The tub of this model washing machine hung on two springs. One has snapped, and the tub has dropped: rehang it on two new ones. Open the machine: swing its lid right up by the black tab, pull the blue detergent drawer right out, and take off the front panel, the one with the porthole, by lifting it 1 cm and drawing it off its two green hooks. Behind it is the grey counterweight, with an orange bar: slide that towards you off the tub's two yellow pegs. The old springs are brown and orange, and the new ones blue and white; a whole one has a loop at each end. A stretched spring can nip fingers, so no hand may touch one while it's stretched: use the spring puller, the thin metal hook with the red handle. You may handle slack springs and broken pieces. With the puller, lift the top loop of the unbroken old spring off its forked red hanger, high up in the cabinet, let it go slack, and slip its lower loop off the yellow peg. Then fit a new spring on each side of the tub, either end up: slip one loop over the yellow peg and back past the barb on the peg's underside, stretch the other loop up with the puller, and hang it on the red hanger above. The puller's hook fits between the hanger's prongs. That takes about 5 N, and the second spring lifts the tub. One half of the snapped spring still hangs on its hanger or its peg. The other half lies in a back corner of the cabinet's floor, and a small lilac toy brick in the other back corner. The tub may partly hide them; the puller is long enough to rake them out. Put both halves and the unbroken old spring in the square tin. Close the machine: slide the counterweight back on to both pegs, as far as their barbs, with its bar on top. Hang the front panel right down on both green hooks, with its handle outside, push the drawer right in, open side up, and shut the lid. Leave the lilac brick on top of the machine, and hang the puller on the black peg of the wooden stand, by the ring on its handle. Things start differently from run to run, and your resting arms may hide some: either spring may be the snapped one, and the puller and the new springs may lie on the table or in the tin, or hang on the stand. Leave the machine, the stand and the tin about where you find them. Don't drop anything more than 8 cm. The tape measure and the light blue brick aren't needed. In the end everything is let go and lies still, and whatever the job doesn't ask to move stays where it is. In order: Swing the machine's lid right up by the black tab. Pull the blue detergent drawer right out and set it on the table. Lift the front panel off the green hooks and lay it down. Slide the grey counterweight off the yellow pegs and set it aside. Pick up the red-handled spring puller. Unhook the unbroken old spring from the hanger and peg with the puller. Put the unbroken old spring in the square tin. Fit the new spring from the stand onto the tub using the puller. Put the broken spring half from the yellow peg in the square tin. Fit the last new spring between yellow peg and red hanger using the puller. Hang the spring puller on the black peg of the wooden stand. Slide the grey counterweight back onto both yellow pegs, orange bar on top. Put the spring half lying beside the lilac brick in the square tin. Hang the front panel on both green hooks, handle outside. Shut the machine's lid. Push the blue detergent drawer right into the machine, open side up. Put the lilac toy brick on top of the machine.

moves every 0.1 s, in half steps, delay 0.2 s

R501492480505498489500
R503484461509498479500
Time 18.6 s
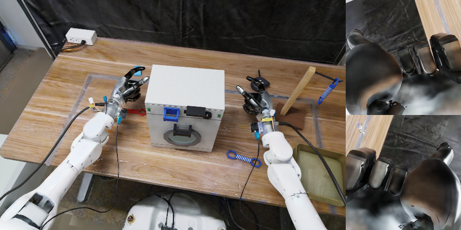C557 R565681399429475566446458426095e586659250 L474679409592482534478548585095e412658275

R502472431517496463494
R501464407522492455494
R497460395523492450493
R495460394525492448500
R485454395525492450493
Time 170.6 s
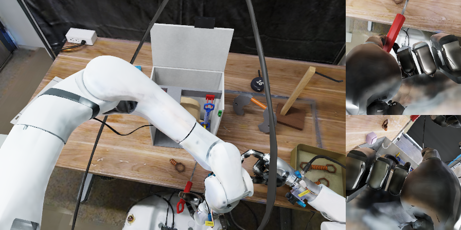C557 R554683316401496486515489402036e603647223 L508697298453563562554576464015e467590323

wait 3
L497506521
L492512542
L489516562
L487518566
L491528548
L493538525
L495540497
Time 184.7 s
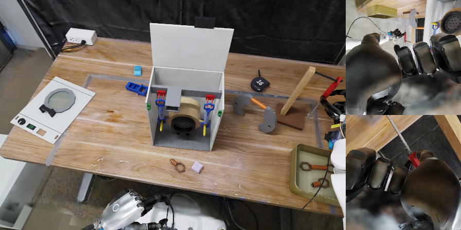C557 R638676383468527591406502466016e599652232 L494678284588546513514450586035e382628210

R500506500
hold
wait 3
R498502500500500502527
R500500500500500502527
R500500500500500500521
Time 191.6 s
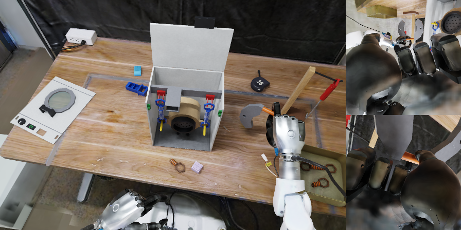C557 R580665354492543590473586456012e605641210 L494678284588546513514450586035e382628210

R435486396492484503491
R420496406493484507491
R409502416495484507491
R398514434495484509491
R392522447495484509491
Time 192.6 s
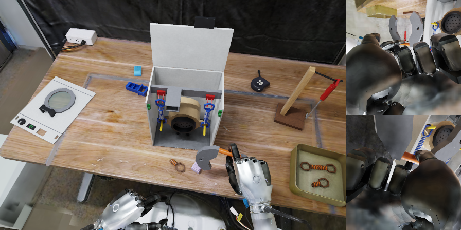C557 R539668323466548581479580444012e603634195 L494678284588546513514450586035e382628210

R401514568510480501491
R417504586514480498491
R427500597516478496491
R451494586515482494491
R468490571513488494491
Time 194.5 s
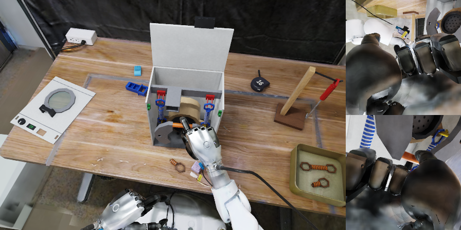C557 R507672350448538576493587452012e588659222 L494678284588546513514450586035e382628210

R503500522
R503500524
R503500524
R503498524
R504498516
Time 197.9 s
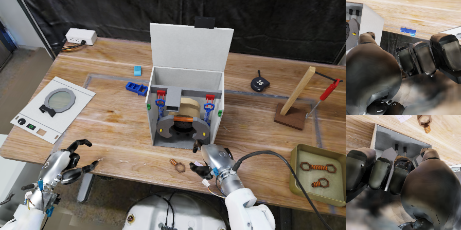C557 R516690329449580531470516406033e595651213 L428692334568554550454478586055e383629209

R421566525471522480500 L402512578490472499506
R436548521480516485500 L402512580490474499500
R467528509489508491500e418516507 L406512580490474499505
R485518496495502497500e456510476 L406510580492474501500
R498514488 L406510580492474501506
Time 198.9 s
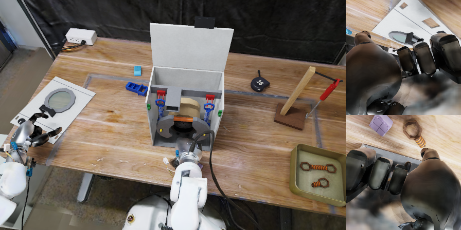C557 R503705337470594518451501413033e561669236 L378703371540566563418496557070e386643227

R501504496 L427508567492480499500
L447502556496486499500
L474500530498492498500
L492500513
L503500504
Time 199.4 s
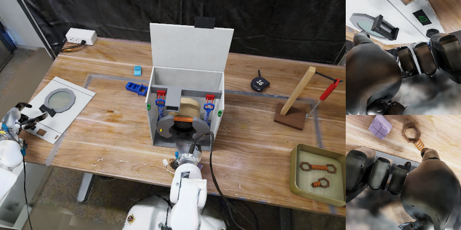C557 R503706336470594517451500413033e560669234 L362705384531570564410499544073e386646241

hold
hold
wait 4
R492522501 L505512509
R486544504 L508524517
R488562500 L511532523
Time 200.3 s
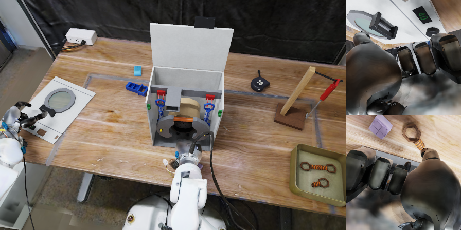C557 R503706337470594518451501413033e559669234 L362706385531570564410500544073e387647243

R492562499 L512536527
R495550497 L512536527502500500500
R499538494 L512532525
R499520496 L508520515
R500510498 L503506506
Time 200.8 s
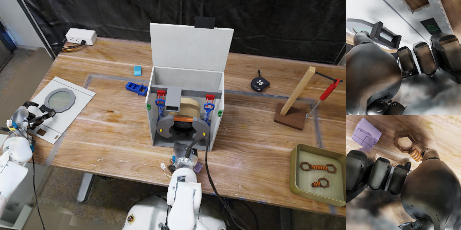C557 R500718338470594518452501413033e558669233 L365713391531570564410500544073e390650250

R501510496
R501510496
R501510496496500499466 L498500500502500500465
R501510496496500499466 L498500500502500500465
R504504499498500500489e497500492 L498500498500498500486
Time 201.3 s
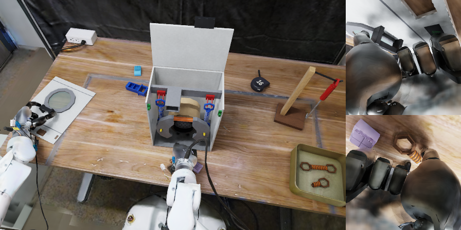C557 R500719338470594518451501413023e557669232 L366715392532570565410500544064e391651252

R502504498500500500489e497500490 L498502498500498500488
R501504496498500500489 L498502500500500500488
R499504496 L500502500500500500488
R499504496
R499504496
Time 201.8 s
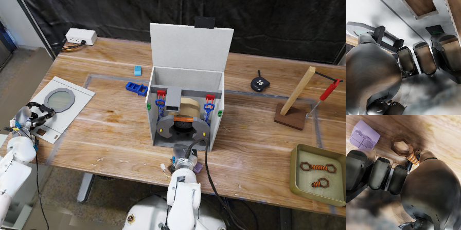C557 R500719338470594518451501413014e557669232 L366715392532569565410500544055e391651252

R499504496
R499504496
R499502496
R499502496
R499504496
R499504496
R499502496
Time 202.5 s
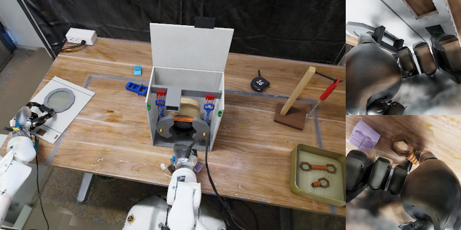C557 R500719338470594517452500413014e557669232 L365715392531569565410500544055e391651252

R499502496
R499502496
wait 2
R500486498 L500482500
R500468498 L500464500
R499438504 L500450500
R498412514506500501490 L501440506
R497414521508500501490 L501454508
R496428517508500501490 L501472508
R496452515506500501490 L501486506
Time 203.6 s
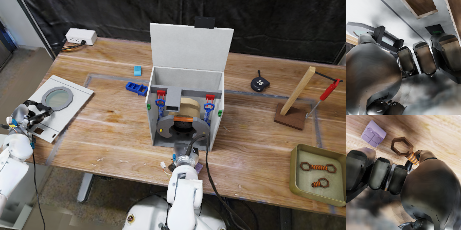C557 R501711335471595514452498412014e557669233 L366709391531570564410500543055e389649249

R496470515506500503490e488500498 L501486506
R498482514e489500495 L501486506
R499484510 L501488506
R499484510 L501492504
R498484512 L500496502
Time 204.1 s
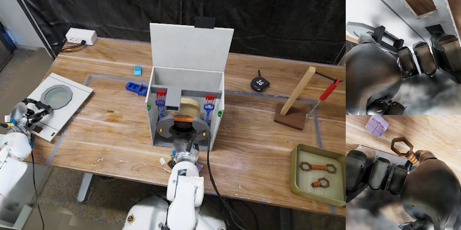C557 R501705336470594515452499412014e556669234 L366707391531570565410500543055e389649249

R499488510 L500496502
R501490508
R501494504
hold
hold
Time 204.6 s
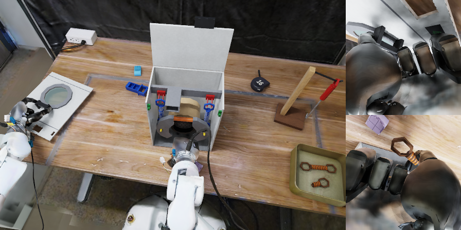C557 R500703337470594517452500412014e556669234 L366707392531569565410500544055e388648248

hold
R521496491496498503490 L507482491500512500490
R542492482493496505490 L515466480498526498490
R583488472489492510490 L521440463496542499490
R604484463488490512490 L523428450496552499490
R625474470493492507490e621462453 L526418442496558503490
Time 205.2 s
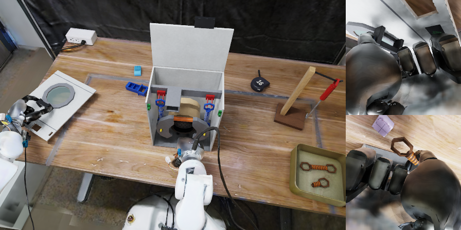C557 R505702334466593512455495411014e563668232 L369702390541569559417502555055e384644246

R626472474495494505490e614450448 L523420436496558503490
R630474478496494503490 L527420432499558504490
R633474483498494502490 L531422431503556508490
R636474487500496500490 L537424432505554509490
R640476488499496496490 L543426431508552511490
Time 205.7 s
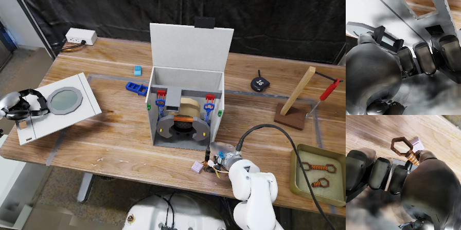C557 R530698327457590501465484408014e590657222 L381681375565570529457503590055e374629244

R640480488499496496490 L549432431510550513490e492478513
R642482492501496496490 L557436429514550514490e493482509
R642486492503498494490 L563438433519548518490
R643486494503498494490 L569440434521546519490
R639490495503496495490 L581452432523544521490
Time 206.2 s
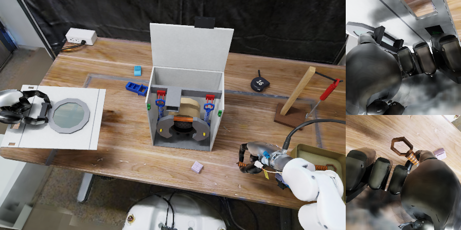C557 R559692324456590498472484405014e603643207 L395663357564577504504492600055e371622247

R639492497505496495490 L588458433525542523490
R637498497509496495490 L594462436530542524490
R633502498511494494490 L601466439534542524490e511532476
R631512498511492494490e521474503 L608474447538540523490e518546481
R631520500515492492490e524474513 L613480454540538525490
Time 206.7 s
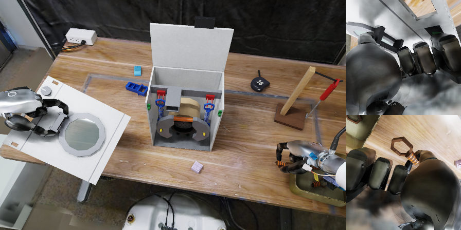C557 R590689323460591501478491403014e605637202 L417653340547589500545477586055e371621244

R615546500521488491490 L620486463542536524490
R599568500523486493490 L625492468542536524490
R558580498514492496490 L628502476540536525490
R528580498506498499490 L629508482540536525490
R502570500 L630516492540534525490
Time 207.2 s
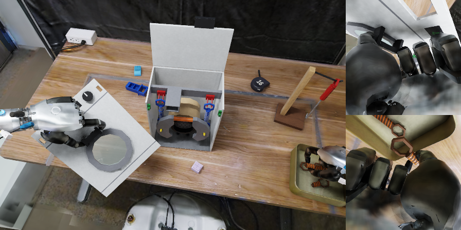C557 R616698324465593513490510401014e609634205 L444652330526595520575468557055e376632243

R498564498 L633518496538534523490
R498548500 L632522502536534523490e521518578
R498536500 L632526506534534524490e518504588
R500518500 L627534511532534524490
R500508498 L627536512530532524490
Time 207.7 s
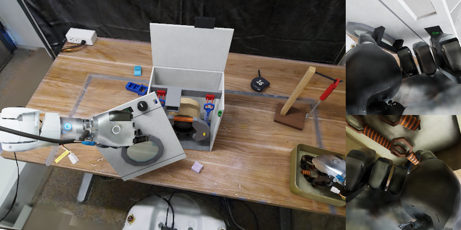C557 R618713324465593515490512401014e608638210 L472659331511588546594476524055e383641258

L626538517527532522490
L624540519527532522490e567500620
L601534514521526519490e560494599
L578526507514520516490
L543514504507510507490
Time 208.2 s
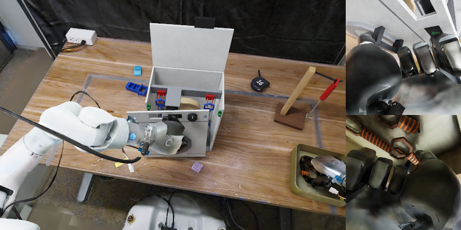C557 R618714324465593515490512401014e607639211 L502669338507574567600497494055e394642283

L518506501
L506502499
L504502499
hold
hold
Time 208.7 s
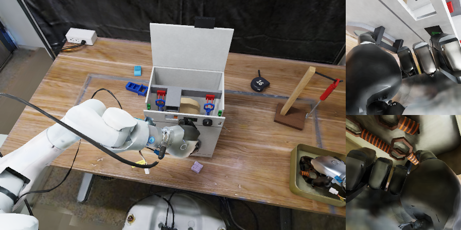C557 R618715324465593515490512401014e607639210 L507671338507572569599500489055e400642290

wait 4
R500500500500500500517 L498496512
R500500500500500500517 L497492523
R500474500500500500514 L498494529e491472525
R500448500 L500496530500502502490e489468526
R484420512504502499500 L500500528
R467408523508504501500 L502498526
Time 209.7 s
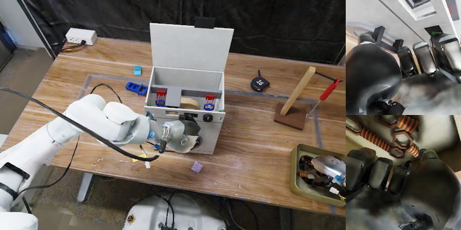C557 R617712324464592515490512401025e607639209 L507670342508572568599500489055e400640293

R442402532515506504500 L502498514
R432404536517508504500 L501500506e489482506
R425404539517508504500 L501506504e484482502
R423402539517508506500 L501510504
R423402541517508506500 L499514504
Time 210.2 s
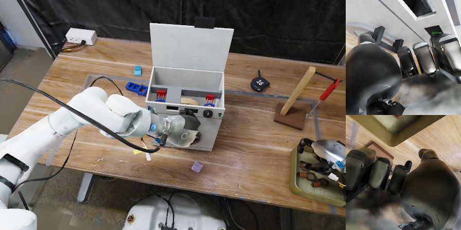C557 R605688332464589527483522404025e603640202 L507671345508573568599501488055e399636296

R423402539517506506500 L498516502
R421400541517504506500 L498510502
R421398541517502506500 L498504502
R421398543515500508500 L499504504
R423398543515500508500 L499502504e492490501
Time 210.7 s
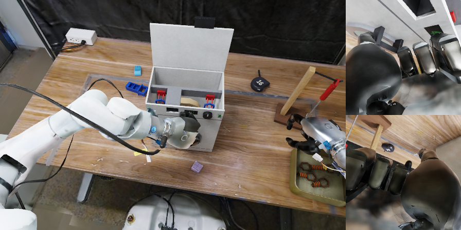C557 R590667341462583540476533409025e599644201 L507673345508573568599501488055e398636295

R425396543515498508505 L499502504e490490501
R423396543515494506505 L498504502
R425396545515492506500 L498504502
R425396545513490508500 L499504504
R427396545511486509500 L499502504
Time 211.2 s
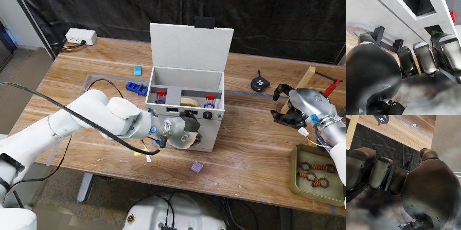C557 R573643352456575549474541413029e600648212 L508673345508573568599501488055e397635296

R428396548511482507500 L499504504
R431398554511480507500 L498504502
R434402560507478507500 L498504502
R433412568505478505506e529450623 L499504504
R432416576503480504506e522444628 L499502504
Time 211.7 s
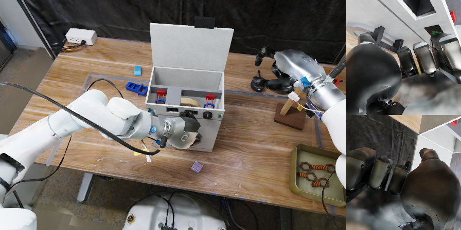C557 R555619364444567548483547413029e605646235 L508673345508573568599501488055e397635296

R429432583500486500505 L499504504
R425438587500490500500 L498504502
R433454572500494500500 L498504502
R445466554 L499502504
R469484527 L499502504
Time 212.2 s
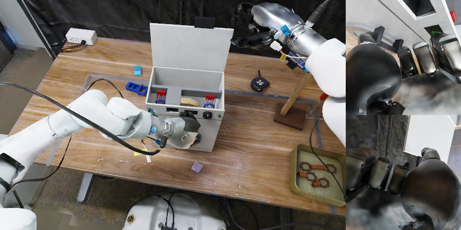C557 R539603382436565541492547412035e607635263 L508673345508573568599501488055e397635296

R487494508 L498504502
L498504502
L499504504
L499502504
L499502504
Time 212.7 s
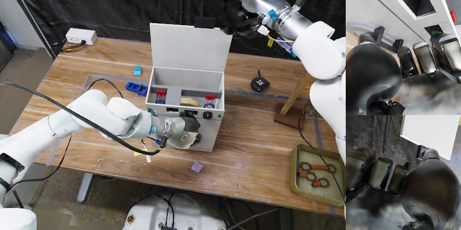C557 R534600388436565540493547412035e604633271 L508673345508572568599501488055e397635296

L498504502
L498504502
L499504504
L499502504
L499502504
L498504502
L498504502
R489510508 L499504504500498500524
R480520513 L499502504500498500524
R470530516 L496486486500498500515
R468532519 L495470464
R468532519 L481454454498504498500
R470528516 L467448452495504497500
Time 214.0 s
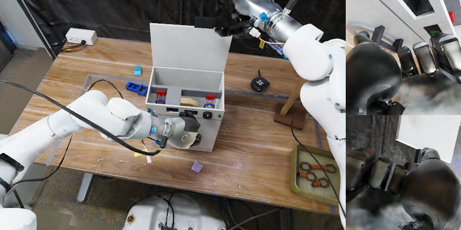C557 R530604390436565541493547412035e603634273 L507671344507573568599501489073e396633295

R483516508500498500487 L428456464489504495500
R492506501500500500487 L399470470485508494500
R497498482512498500495 L376490495488500498500
R495496462524496501500 L372504508490494499500
R495510436536492499500 L374520526490486499500
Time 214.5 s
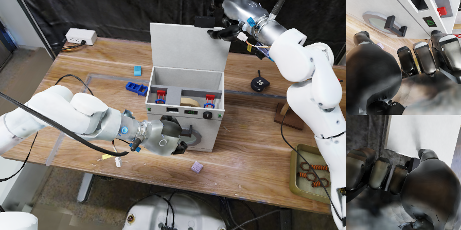C557 R525608393436565541493548413024e601636272 L493662333515579560598494483073e382623286

R493518420546492498500 L379530533490480499500e481522420
R492534412546492496500 L390542548492474499500e496542440
R491544410542490496500 L403544558492472497500
R492552416534492495500 L417548572492468497500
R493558420529494494500 L428552579492464497500
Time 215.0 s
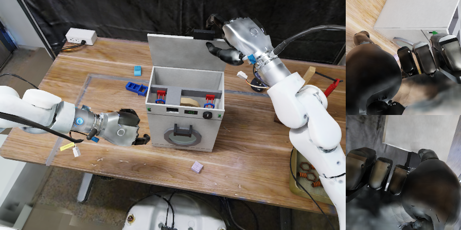C557 R523608375433544560500580441024e604644250 L463669344506583556600493500073e374621268

R491560422523496493500 L446556590490460497496
R490564427517498494500 L459558595490460497500e517514538
R491566433513500494500 L476556602489460495500
R489570437509502493500 L488554605487458496500
R490576443503504494500 L505550608485458494500
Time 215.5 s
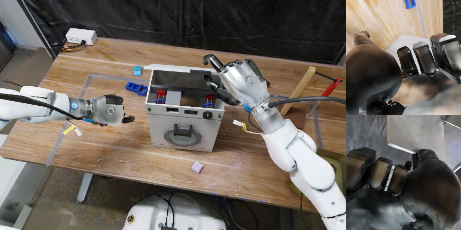C557 R521620357434534568506592460024e604647230 L449682366490587549593491534072e378626272

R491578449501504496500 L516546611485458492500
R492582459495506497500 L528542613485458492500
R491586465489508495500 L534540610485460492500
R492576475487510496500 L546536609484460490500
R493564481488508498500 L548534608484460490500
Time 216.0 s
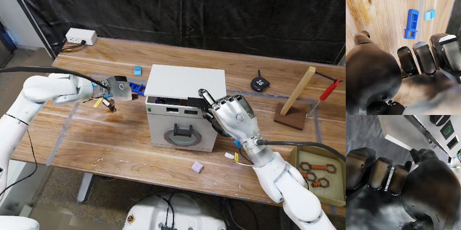C557 R520637348440536571509592461024e602648217 L451693391480592532576494565071e392636287

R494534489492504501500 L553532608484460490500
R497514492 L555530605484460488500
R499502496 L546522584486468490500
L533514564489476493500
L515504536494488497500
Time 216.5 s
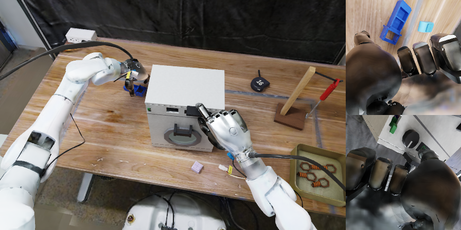C557 R519647345444542571509589455024e599648212 L464704418481598511546499589071e417636307

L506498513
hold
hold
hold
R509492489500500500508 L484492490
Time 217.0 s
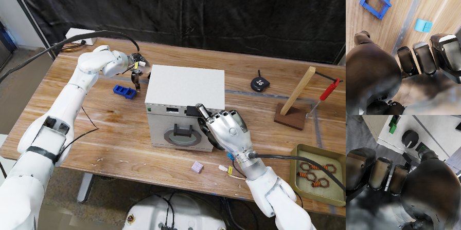C557 R519647344444542571508589455024e600648211 L466704422482598507541501591071e424632313

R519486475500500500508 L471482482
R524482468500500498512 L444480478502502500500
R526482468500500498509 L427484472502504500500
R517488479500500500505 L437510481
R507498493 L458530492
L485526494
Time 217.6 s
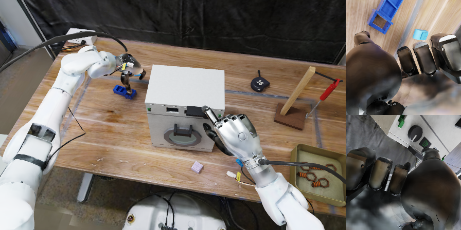C557 R524644338444542571508589455037e602643206 L454701418482598508543500590071e416634309

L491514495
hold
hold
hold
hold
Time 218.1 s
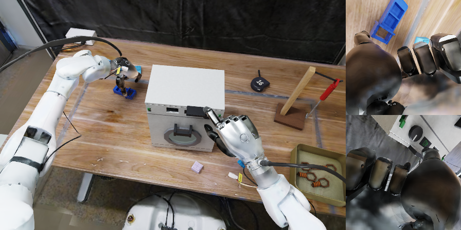C557 R524644338444542571508589454037e603641204 L452704417482598508543501590071e414634308

R506502485493496507500 L498516500
R514504470486492514500 L494530503
R525518450473490522505 L492542501
R532528437464490529505 L494544503
R530544437456494528505 L494542503
R529556445451498525500 L494540501
R522568458448504521505 L496522501
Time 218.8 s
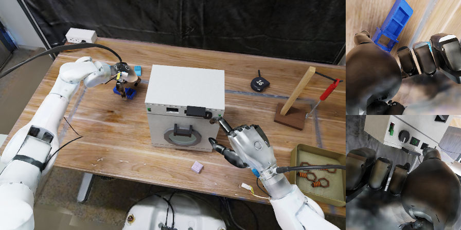C557 R528647328430543557496577437041e605634197 L451712418482598508543500590071e416634309

R518574467448510517500 L500506500
R511582476448516515505 L503496504
R506588485447520513500 L503498504
R495598495449524507505 L500498502500498500460
R488604502452526505500 L500498502500498500460
